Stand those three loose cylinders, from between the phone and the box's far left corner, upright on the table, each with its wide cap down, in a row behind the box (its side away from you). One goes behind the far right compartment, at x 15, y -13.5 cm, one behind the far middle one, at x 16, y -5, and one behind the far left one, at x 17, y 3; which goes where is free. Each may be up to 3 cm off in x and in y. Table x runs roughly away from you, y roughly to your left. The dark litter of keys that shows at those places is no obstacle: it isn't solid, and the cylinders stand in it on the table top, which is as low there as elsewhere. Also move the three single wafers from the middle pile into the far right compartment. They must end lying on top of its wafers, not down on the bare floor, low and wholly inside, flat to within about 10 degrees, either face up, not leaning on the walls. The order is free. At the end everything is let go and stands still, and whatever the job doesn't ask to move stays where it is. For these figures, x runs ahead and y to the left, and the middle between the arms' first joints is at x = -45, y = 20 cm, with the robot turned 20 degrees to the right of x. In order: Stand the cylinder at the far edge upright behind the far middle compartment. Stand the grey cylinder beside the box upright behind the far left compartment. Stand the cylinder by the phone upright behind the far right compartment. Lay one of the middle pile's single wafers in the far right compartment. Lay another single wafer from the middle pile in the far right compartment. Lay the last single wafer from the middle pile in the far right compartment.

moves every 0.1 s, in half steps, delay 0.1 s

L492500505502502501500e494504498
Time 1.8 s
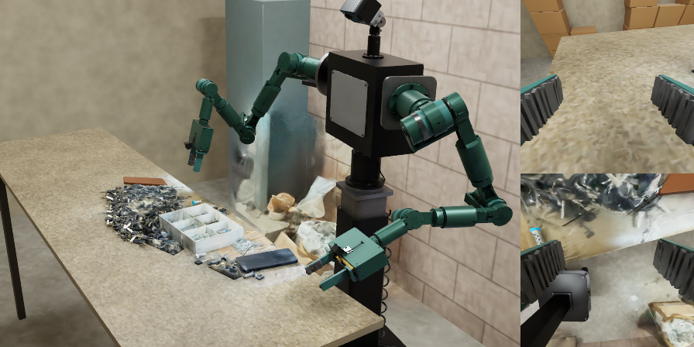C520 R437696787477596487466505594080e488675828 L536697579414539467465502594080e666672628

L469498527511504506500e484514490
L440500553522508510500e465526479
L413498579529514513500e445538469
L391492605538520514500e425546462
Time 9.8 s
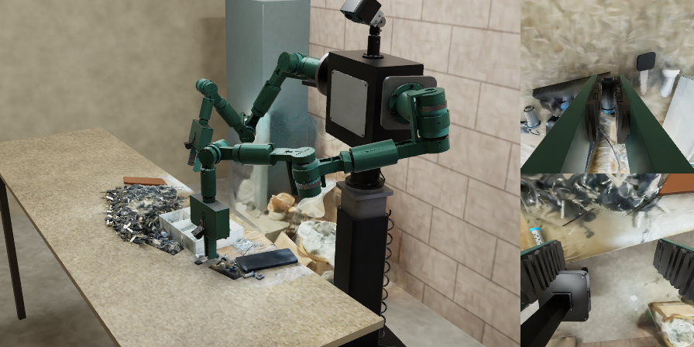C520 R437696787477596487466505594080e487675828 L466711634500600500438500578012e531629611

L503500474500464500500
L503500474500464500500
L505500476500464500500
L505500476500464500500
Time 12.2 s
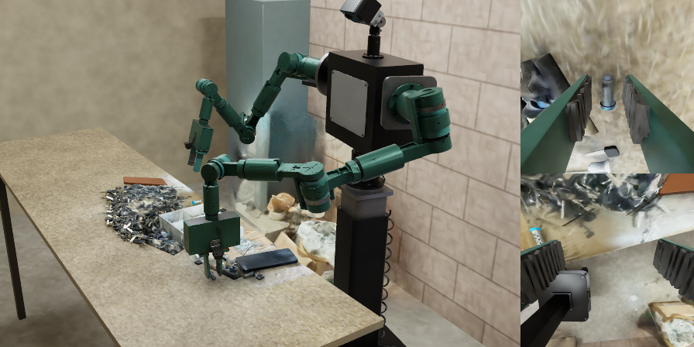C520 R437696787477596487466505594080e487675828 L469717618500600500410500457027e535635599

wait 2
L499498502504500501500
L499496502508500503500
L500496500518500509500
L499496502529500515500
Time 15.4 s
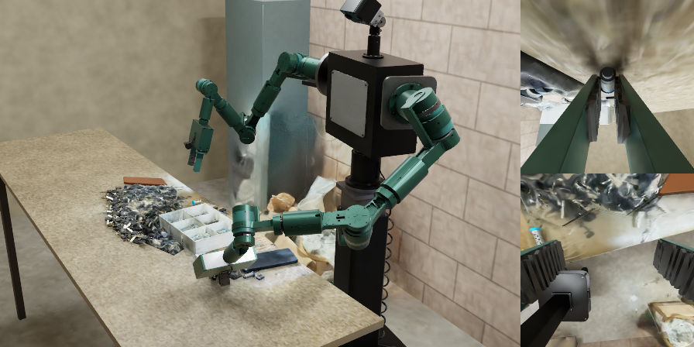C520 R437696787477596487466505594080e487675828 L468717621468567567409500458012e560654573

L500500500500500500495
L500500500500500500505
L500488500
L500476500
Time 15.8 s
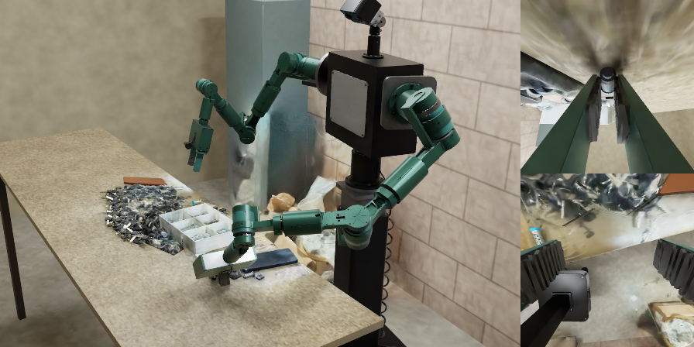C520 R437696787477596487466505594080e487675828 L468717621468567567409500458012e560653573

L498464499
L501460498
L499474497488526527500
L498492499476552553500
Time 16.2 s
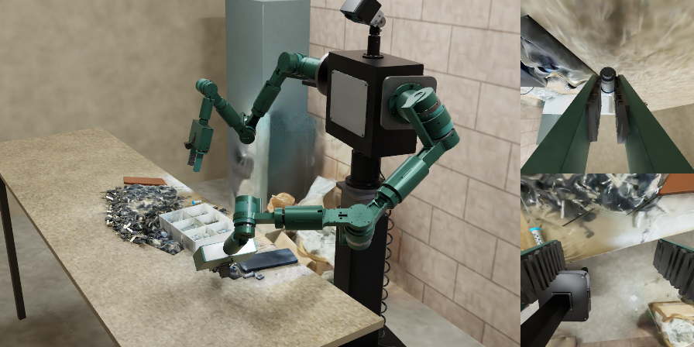C520 R437696787477596487466505594080e487675828 L468711621469567567408495462012e561652570

L499500502472558558500
L500500500472558558500
L500500500472560560500
L500500500472560560500
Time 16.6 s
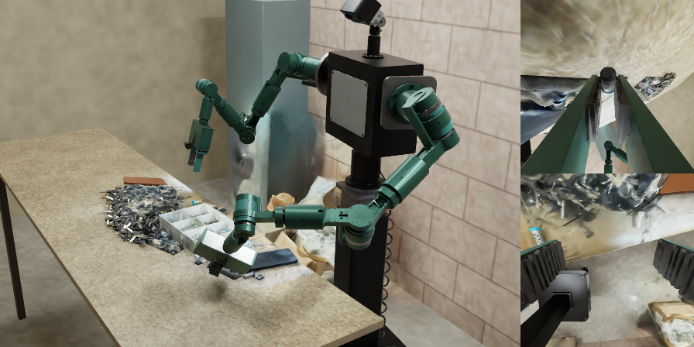C520 R437696787477596487466505594080e487675828 L468710620468567567413451508012e561652570

L502500501472558558500
L499498502474558559500
L500500500472560558500
L500500500472558558500
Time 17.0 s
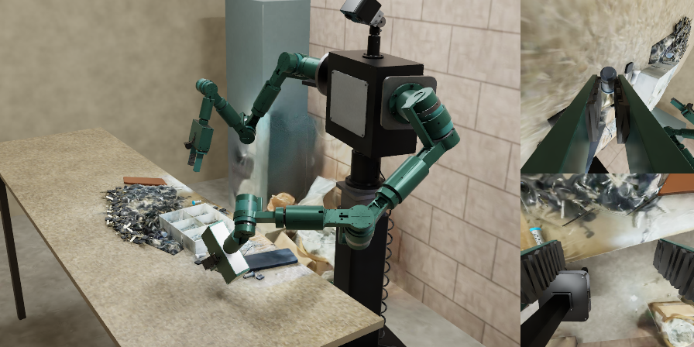C520 R437696787477596487466505594080e487675828 L468710620469568567464427557012e561653571

L500498500472558560500
L499498502472560560500
L499500502486534533500
L500500500498506506500
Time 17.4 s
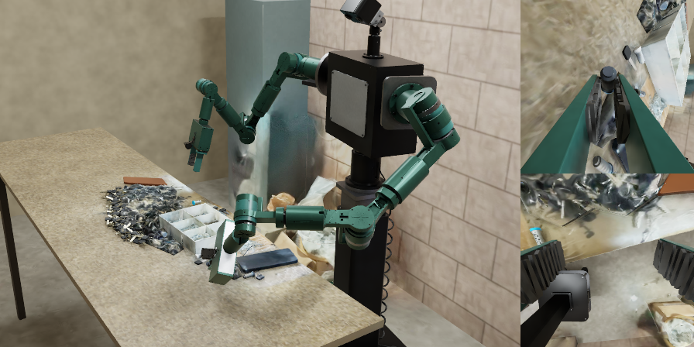C520 R437696787477596487466505594080e487675828 L468710620468568567514434574012e562653571

hold
hold
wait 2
L484500515494502504500
L467500531488504510500
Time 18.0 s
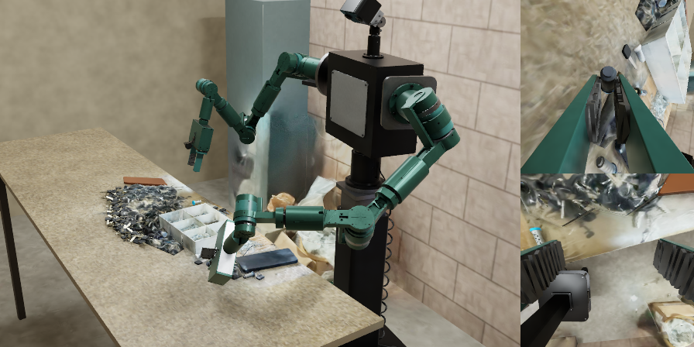C520 R437696787477596487466505594080e487675828 L468711620468568566516435574012e561653572

L460500539486506514500
L460502539487506512500
L460502540485506512500
L458500540485504512500
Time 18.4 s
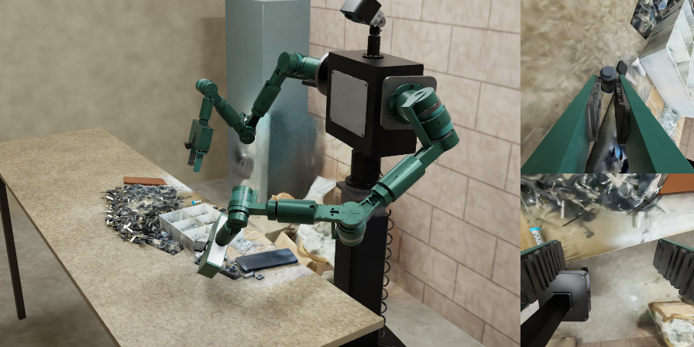C520 R437696787477596487466505594080e487675828 L460711628465571561524444579012e556653577

L457500542487504512500
L459502542487506512500
L460500540485506512500
L458500540484506513500
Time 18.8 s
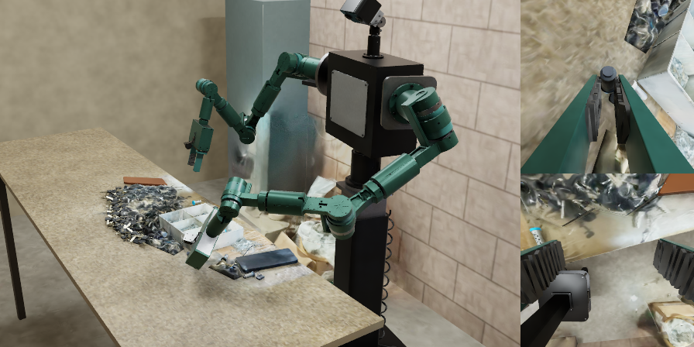C520 R437696787477596487466505594080e487675828 L451711636460574554531455584012e550651584

L457500542486504514500
L460500540487504512500
L461500541485506512500
L460500539485506512500
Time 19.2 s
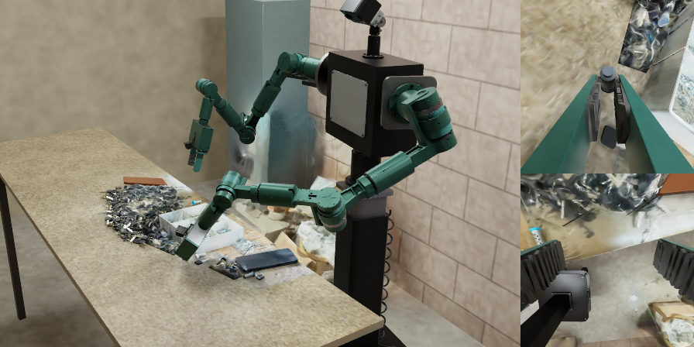C520 R437696787477596487466505594080e487675828 L441712645455576547538469587012e544649594

L462500539487506512500
L463500537487506512500
L465500536485504512500
L466498534485504512500
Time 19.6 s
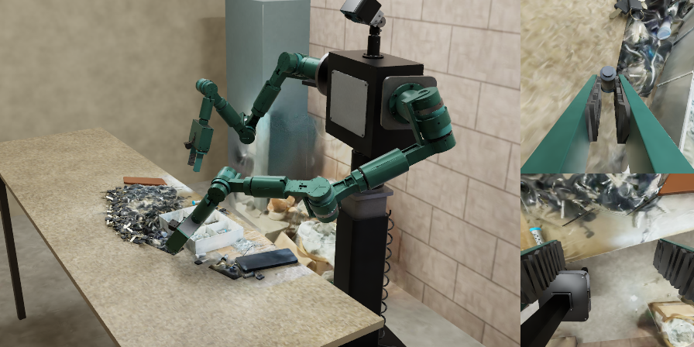C520 R437696787477596487466505594080e487675828 L434712652450576541544482588012e539647605

L467500531486506514500
L470500529486506514500
L484500520492502505500
L485498518492502505500
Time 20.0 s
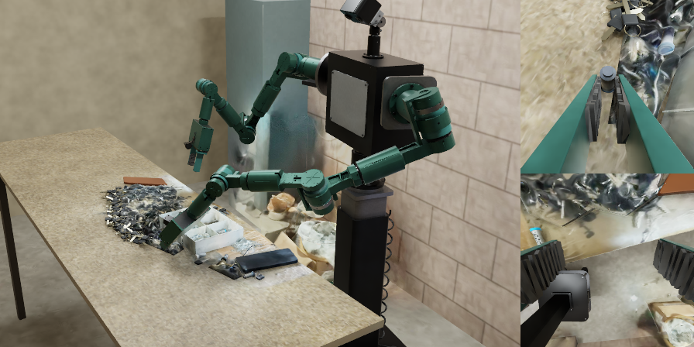C520 R437696787477596487466505594080e487675828 L428712659445575536548493588012e537645614

L481498516490504509500
L486500516493504508500
L495508509
L499514504
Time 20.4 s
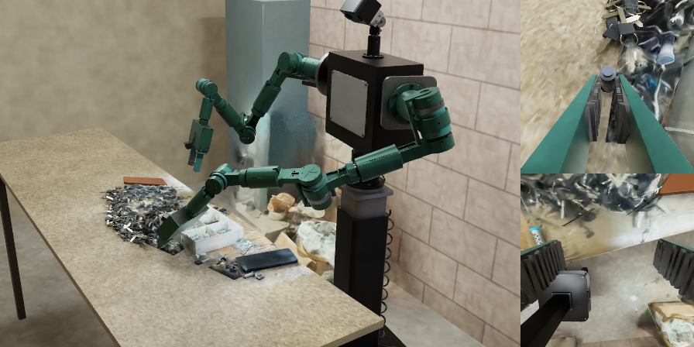C520 R437696787477596487466505594080e487675828 L425713660442575533549500587012e536644619

L499514502
L501506503
L500506500
L500508500
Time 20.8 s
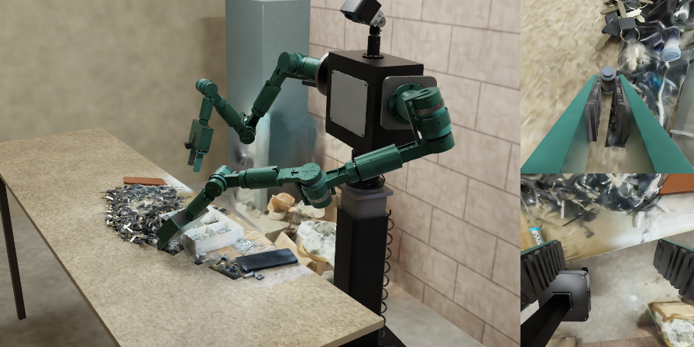C520 R437696787477596487466505594080e487675828 L425715661442575533550501587012e536644621

L499510502
L500510500
L501508503
L501504503
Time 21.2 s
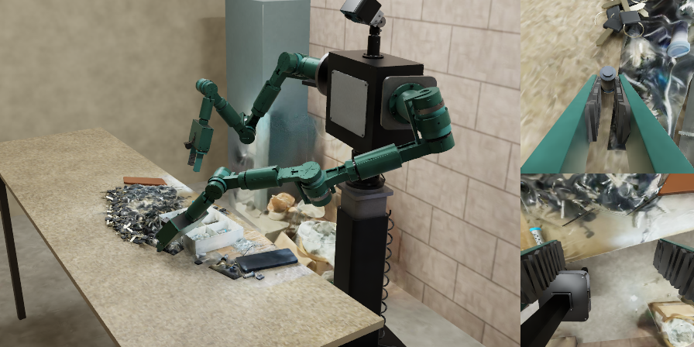C520 R437696787477596487466505594080e487675828 L425716660442574533549501587012e536643624

hold
hold
hold
L500500500500500500514
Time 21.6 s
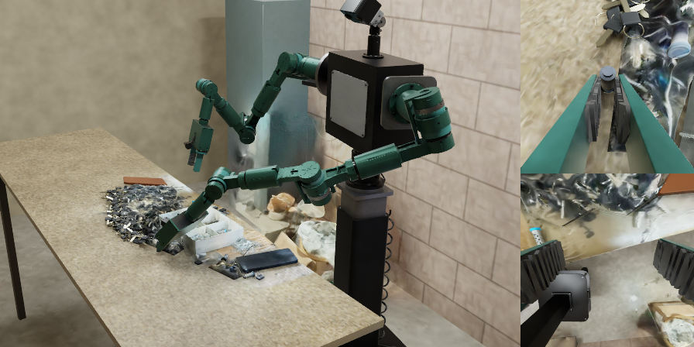C520 R437696787477596487466505594080e487675828 L425716660441574533549501587012e536643624

L500500500500500500514
L500500500500500500508
hold
hold
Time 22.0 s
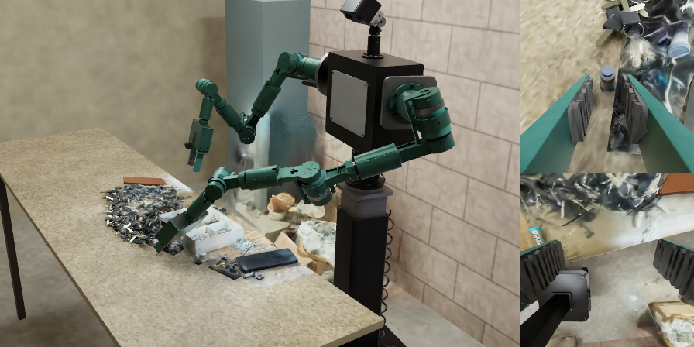C520 R437696787477596487466505594080e487675828 L425716660442574533550501587025e536643623

hold
L501474498
L501448498
L506440485
L508440477
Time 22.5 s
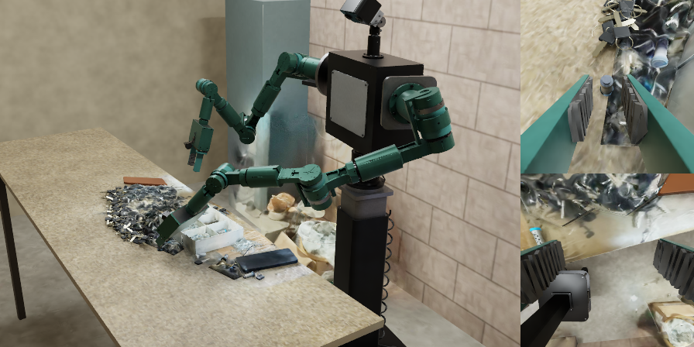C520 R437696787477596487466505594080e487675828 L426708661442574534550499587025e536643616

L505466481
L501490492
hold
hold
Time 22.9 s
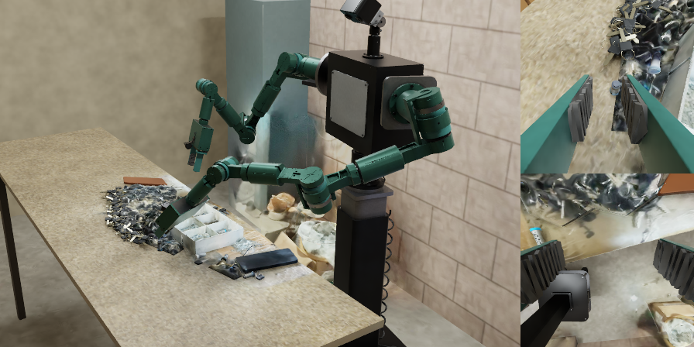C520 R437696787477596487466505594080e487675828 L426703658441574533549501587025e536642609

hold
Le499498502
L502498505501498498500e497496501
L507496509501496496500e497494503
L510494514502496494500e497492501
L511492517501494492500e495490502
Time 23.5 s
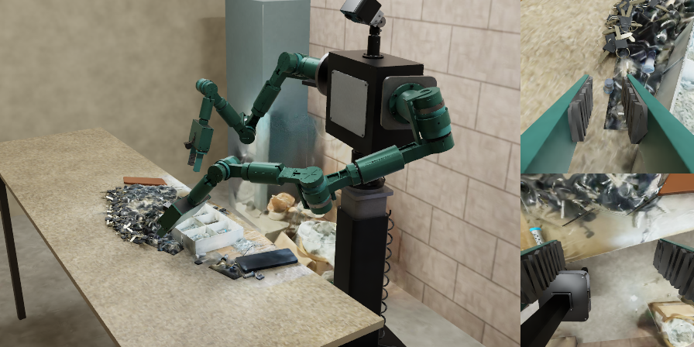C520 R437696787477596487466505594080e487675828 L428704660443575533548498588025e536642610

L516490519502492490500e493488502
L520488520503490491500e494488498
L522490521502488490500e494486498
L525492520500486489500e494484500
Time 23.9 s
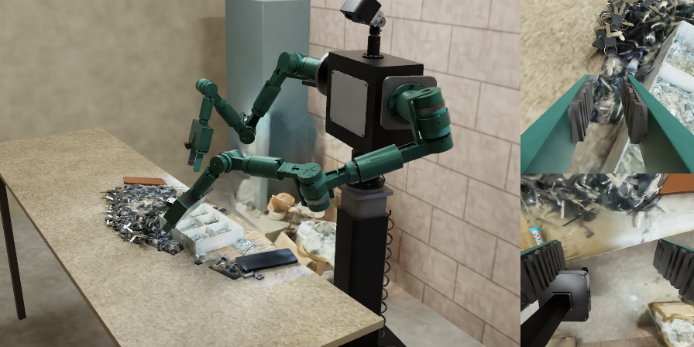C520 R437696787477596487466505594080e487675828 L432702664446579530541493591025e535639610

L527492519500484489500e492482499
L531492516500482489500e492482497
L534494511500480489500e492480499
L536496507498478489500e492480499
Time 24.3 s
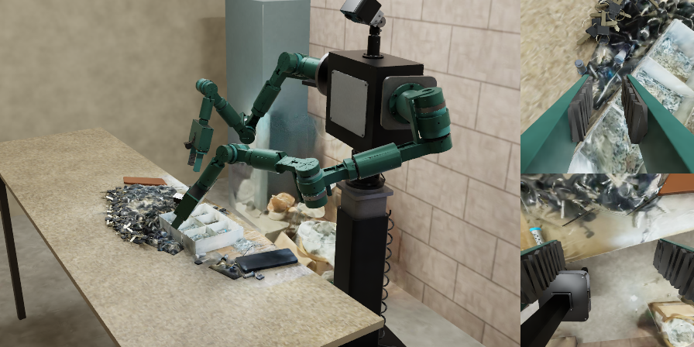C520 R437696787477596487466505594080e487675828 L439700669450584523525489596025e533635610

L535498502497476490500e490478503
L536498500496474492500e491478501
L537500497494474493500e492478504
L536500490493472495500e492478504
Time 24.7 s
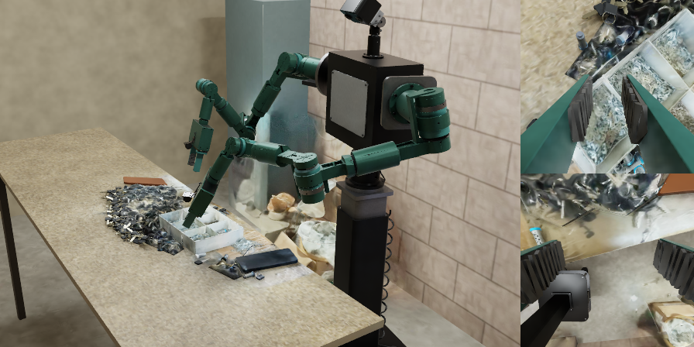C520 R437696787477596487466505594080e487675828 L447700668452587511505490599025e531631610

L535500485495472496500e494478500
L534500483494472498500e494478500
L532498478495470502500e494480500
L531498475494472504500e494480498
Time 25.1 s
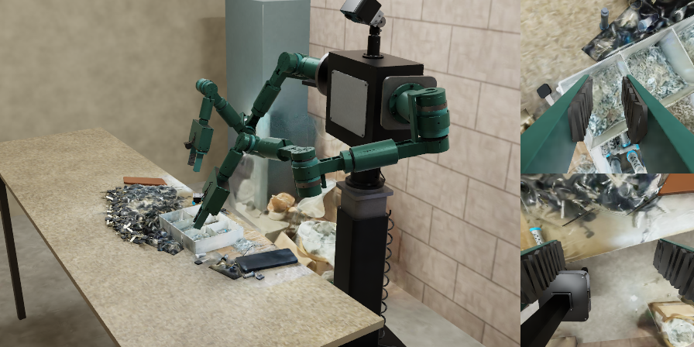C520 R437696787477596487466505594080e487675828 L454700666453588499485493599025e530627610

L529498472494474504500e496480500
L525496473494474504500e495482502
L523496472495476507500e495484502
L522496476495478507500e496484499
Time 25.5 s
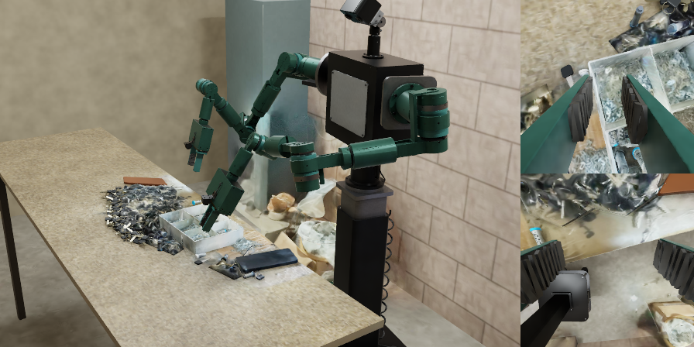C520 R437696787477596487466505594080e487675828 L460699659451586485463496593025e529623610

L518496475495480507500e497486501
L515496478497484508500e498488499
L513496481497486508500e499490497
L510496484498488506500e498492499
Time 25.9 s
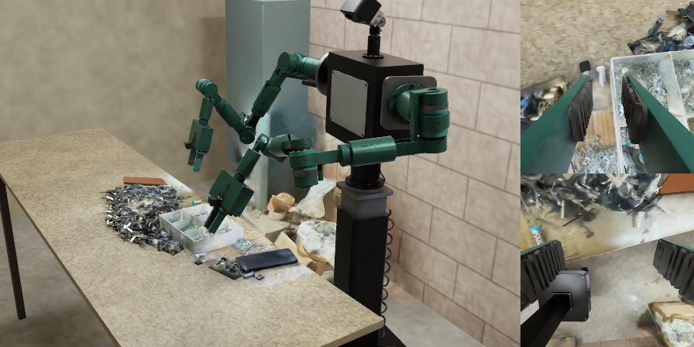C520 R437696787477596487466505594080e487675828 L463699655449583477453495588025e528620610

L506496489499492504500e499494497
L505496493e499496497
L501498496e499498497
hold
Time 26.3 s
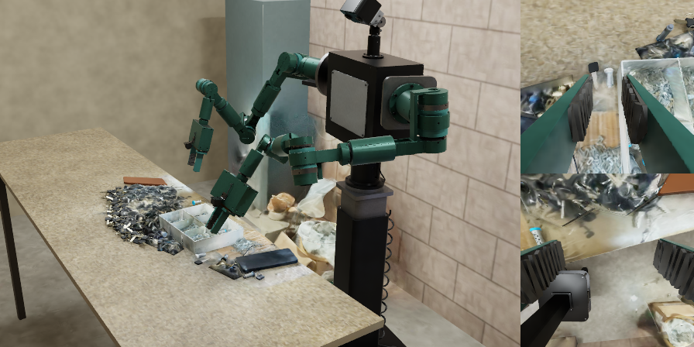C520 R437696787477596487466505594080e487675828 L465698653449582474449495586025e528620610

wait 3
L492526488502496501495
L483552477504492501495
L487550476502492501500
L485542488
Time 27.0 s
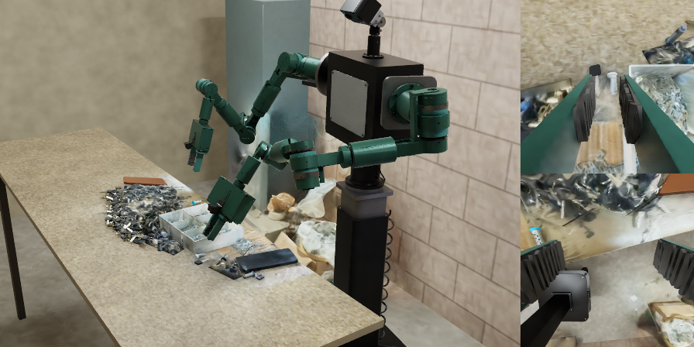C520 R437696787477596487466505594080e487675828 L462705649449582473445494583021e529623610

L484540496
L489532500
L489520507
L487514512
